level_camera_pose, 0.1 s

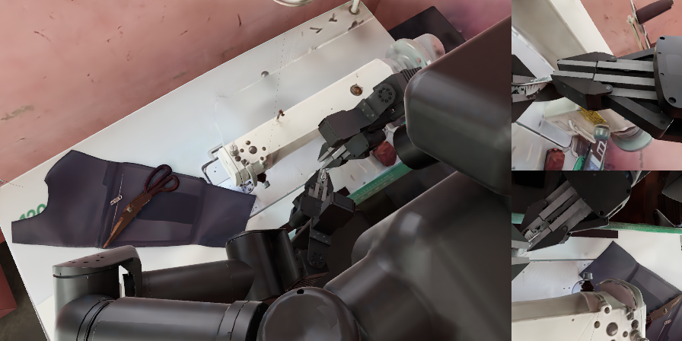R 147 710 243, -41 88 -24, -52 0 86, 9. L 136 753 212, 25 40 88, 91 21 -35, 10. Camera 939, 0 96 29, 100 0 0
R537677311459588476448500586009 L534688303525540588591521465010

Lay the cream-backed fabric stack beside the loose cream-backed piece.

R537677311459588476449500586026 L534688303525540588591521465000
